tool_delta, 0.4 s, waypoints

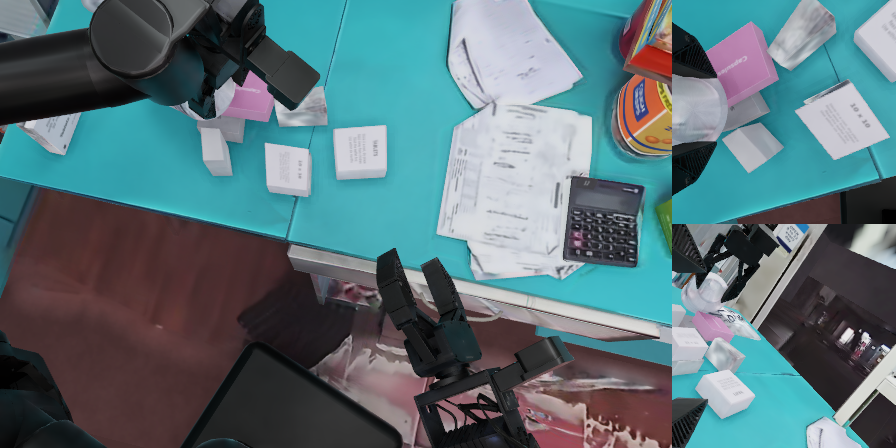R 87 660 139, -30 17 94, 60 80 4, 103. L -167 699 374, -19 98 7, -57 -6 -82, 58. Camera 845, 0 97 25, 100 0 0

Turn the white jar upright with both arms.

R445438585514508553500 L583440450490492439484
